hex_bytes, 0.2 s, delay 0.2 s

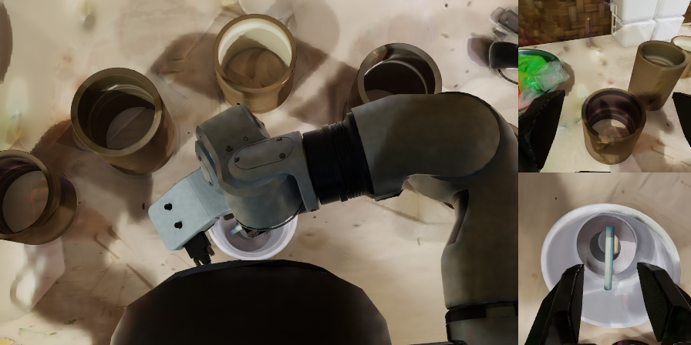R -12 643 68, 4 98 -22, -48 21 85, 38. L -279 529 30, 28 25 93, 96 -2 -28, 82. Camera 710, 0 99 17, 100 0 0

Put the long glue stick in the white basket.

8087F37DD800800800878800800800800800800000
